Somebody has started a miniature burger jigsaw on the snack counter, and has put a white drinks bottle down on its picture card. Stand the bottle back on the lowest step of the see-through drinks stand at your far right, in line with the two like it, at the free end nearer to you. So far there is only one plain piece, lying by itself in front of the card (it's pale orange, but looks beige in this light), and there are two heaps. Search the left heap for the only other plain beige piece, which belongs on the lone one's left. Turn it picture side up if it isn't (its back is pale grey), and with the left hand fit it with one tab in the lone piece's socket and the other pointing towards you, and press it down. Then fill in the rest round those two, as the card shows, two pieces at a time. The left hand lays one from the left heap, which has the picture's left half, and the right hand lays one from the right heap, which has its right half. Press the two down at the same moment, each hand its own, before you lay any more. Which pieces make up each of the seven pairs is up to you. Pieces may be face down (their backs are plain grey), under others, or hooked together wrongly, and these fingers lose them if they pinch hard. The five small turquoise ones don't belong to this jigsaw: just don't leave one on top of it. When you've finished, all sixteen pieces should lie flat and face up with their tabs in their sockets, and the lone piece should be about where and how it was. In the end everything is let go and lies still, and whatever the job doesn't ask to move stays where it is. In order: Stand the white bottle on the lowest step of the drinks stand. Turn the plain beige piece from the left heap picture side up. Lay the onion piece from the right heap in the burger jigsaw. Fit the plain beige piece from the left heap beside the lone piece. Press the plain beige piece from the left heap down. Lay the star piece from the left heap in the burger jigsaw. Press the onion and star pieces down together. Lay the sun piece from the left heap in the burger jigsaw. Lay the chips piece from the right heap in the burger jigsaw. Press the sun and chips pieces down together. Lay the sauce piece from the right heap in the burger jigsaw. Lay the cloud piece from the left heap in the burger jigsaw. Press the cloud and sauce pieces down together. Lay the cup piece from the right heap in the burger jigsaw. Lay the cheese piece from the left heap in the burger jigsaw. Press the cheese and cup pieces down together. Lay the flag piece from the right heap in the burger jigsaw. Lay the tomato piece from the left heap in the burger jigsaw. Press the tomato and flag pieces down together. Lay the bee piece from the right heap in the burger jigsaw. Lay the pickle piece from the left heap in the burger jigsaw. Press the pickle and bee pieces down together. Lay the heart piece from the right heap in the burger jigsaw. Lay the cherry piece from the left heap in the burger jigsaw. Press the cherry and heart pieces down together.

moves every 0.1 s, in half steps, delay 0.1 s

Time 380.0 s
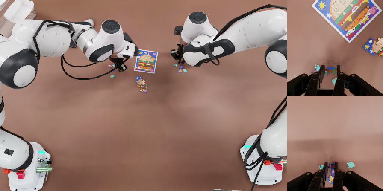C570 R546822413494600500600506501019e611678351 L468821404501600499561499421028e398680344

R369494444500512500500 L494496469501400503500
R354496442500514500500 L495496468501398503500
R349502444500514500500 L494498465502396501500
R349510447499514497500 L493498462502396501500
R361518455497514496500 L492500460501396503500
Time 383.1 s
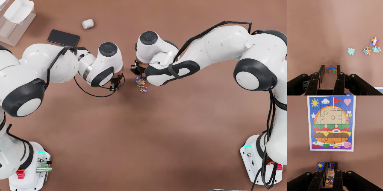C570 R499823392495600501599505489019e588689348 L467823382501600500519500598028e408672325

R504498497
R504500497
R504500497
R504502497
hold
hold
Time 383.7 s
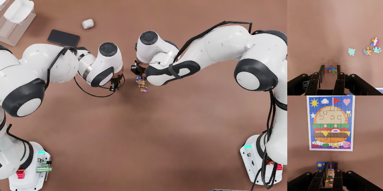C570 R499823392495600500599505489019e589689348 L467823381500600500519500598028e408672325

hold
L503500504
L503498504
hold
hold
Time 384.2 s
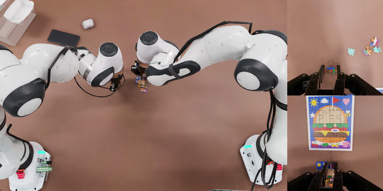C570 R499823392495600500599505489019e589688347 L467823382500600500520500598028e409672325

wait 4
R497504501
R497504501
R497506501
R497508501
R497510501
R497510501
R496508500
R496508500
R495508502
R495508502
R496508500
R496508500
R496508500
R496506500
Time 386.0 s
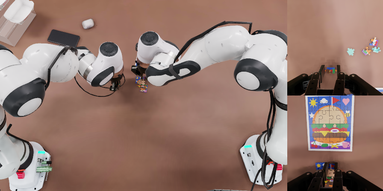C570 R500824392495600501599505489019e589689348 L467823382500600500519500598028e409672325

R496502503
R496500503
R496498503
R495498504
R495498504
R496498503
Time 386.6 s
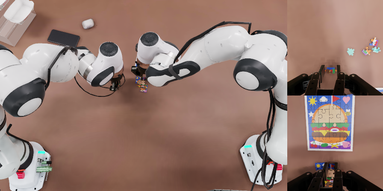C570 R499824392494600500599506489019e588689348 L467823382500600500519500598028e409672325

hold
hold
hold
hold
R502500501
R502500501
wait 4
R500500500500500500507
R500500500500500500507
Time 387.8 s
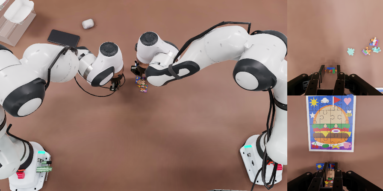C570 R499824392494600501599506489019e588689348 L467823382500600500519500598028e409672325

R500500500500500500507
hold
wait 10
R500490500
R500480500
R501482498
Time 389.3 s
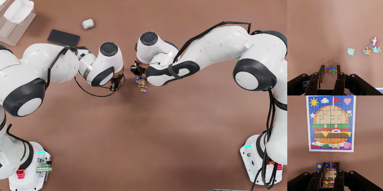C570 R499824392495600501599506489026e588689348 L467823382500600500519500598028e409672325

R504486497
R507482495499514502474
R510476494499528502474
R514470494501552503475
R519466494500570504491
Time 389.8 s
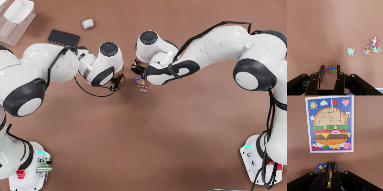C570 R499823393495600501598505482004e588689347 L467823382500600500519500598028e409672325

R526464489502584505500
R532466483501594507500
R538472480500600509500
R543476480499602511500
R543480480489598526500 L527498501
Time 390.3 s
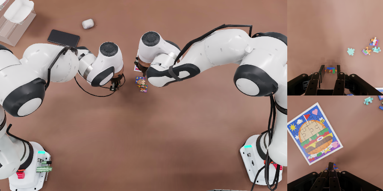C570 R501820395496600506576507435000e588685343 L467823382500600500519500598028e409672325

R542484481479592539500 L555496502500498500500
R542486486478584549500 L596498508
R546488491481580553500 L628504512500494500500
R544488490484574551500 L627516513
R542488489491568547500 L613530513
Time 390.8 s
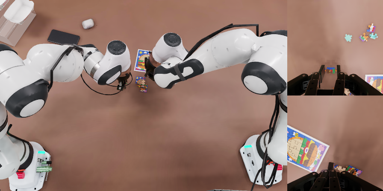C570 R503821394473596502529511405000e593682343 L478820382501600500518500598028e411674325

R540494489495546531500 L576532511
R536504492500528518500 L542528511
R528508495500516509500 L520518509
R520506497500510504500 L510508507
R515502497501508503500 L509502505
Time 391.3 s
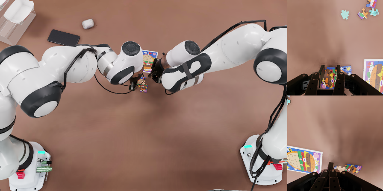C570 R506821393458591506505509401000e601682350 L489824383501600499518501598028e418680327

R515498497502506501500 L507500504
R514496499504506502500 L507502504
R514496499504506502500 L505504503
R515498497 L504506502
R514500496 L501506503
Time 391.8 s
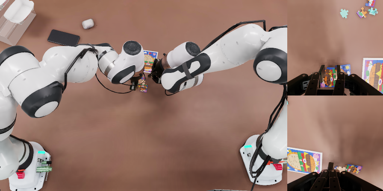C570 R506821393457590508503510401000e601682350 L490824383501600499517500599028e418681327

R513498498 L499504502
R509496500
R505494503
R502494501
R500494500
